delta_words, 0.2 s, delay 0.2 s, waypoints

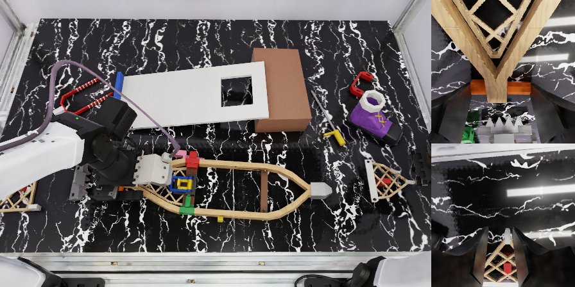R 481 678 261, 49 87 0, -6 3 -100, 30. L -207 703 251, 22 98 -1, -8 1 -100, 71. Camera 724, 1 89 45, 100 -1 0

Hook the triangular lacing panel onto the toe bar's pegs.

R left 4 down 16 near 7 tipnear 2 ccw 1 tipleft 1 close 1 L up 1 near 1 tipaway 0 close 16
